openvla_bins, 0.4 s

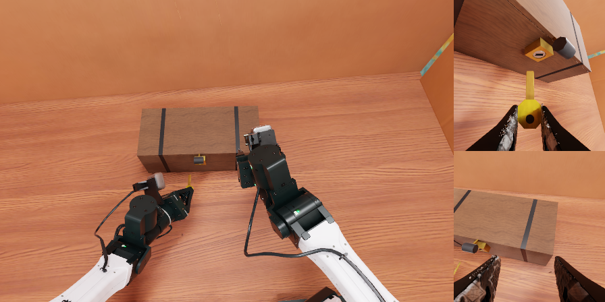R 61 3 719, -20 -47 86, 97 -21 11, 50. L -110 113 824, 49 -47 74, 69 -31 -65, 25. Camera 909, -1 -43 -90

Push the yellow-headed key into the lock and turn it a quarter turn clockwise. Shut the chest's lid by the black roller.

163 121 119 128 121 112 132 136 127 128 128 128 128 0
